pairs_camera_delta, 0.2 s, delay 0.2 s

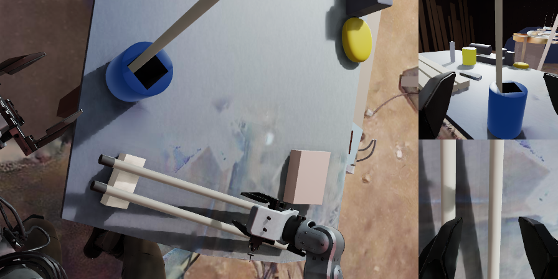R 63 133 824, -75 -23 62, 34 -94 6, 49. L -200 -69 564, 84 -52 17, 48 85 19, 81. Camera 789, 44 -1 -90

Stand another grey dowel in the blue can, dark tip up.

R: position x=+3 y=-3 z=-3 rotation rx=+0.6 ry=-0.2 rz=+0.4 grip=-2 | L: position x=-1 y=+1 z=+3 rotation rx=-0.6 ry=-0.3 rz=-0.1 grip=+1
